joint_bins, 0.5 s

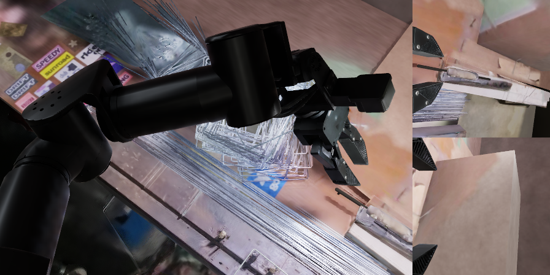R joints 1 -11 -31 -146 -3 67 45, 481 -337 222, 93 25 -28, 26 -96 0, 103. L joints -67 38 -52 -101 25 61 -59, 527 43 162, 11 -63 -77, -98 -19 1, 40. Camera 103 42 882, 39 30 -87, 62 -79 1

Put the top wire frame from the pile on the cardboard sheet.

128 128 128 128 128 128 128 255 118 168 154 108 144 154 116 103
